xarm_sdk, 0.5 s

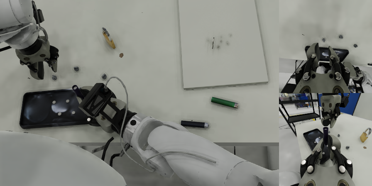R 388 111 67, 47 88 0, 88 -47 0, 12. L 469 222 53, 1 1 -100, 26 -96 0, 28. Camera 3 -215 860, 44 21 -87, 12 -98 -17
right.set_servo_cartesian([387.8, 110.9, 67.5, -65.6, -89.9, -52.6])
right.set_gripper_position(79)
left.set_servo_cartesian([468.7, 221.8, 53.2, -179.8, -0.9, 15.3])
left.set_gripper_position(185)

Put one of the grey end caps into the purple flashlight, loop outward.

right.set_servo_cartesian([387.7, 110.9, 67.5, -78.1, -89.9, -40.1])
right.set_gripper_position(0)
left.set_servo_cartesian([471.1, 224.3, 40.3, -180.2, 0.0, 17.0])
left.set_gripper_position(187)
